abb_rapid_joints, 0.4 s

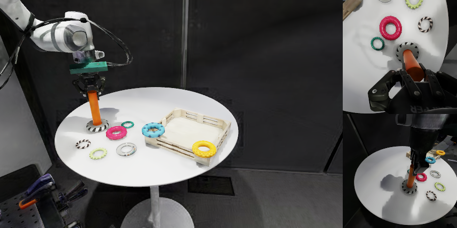R joints 35 20 0 -116 2 137 -33, 488 348 158, -1 0 -100, -93 37 1, 39. Camera 189 -478 520, 61 63 -48, 72 -69 0
MoveAbsJ [35.4,20.4,0.1,-115.8,1.9,136.7,-33.5], vmax, fine, tool0;
g_MoveTo 39.2;

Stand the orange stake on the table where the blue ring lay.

MoveAbsJ [35.3,20.3,0.1,-115.9,1.9,136.7,-33.1], vmax, fine, tool0;
g_MoveTo 73.7;
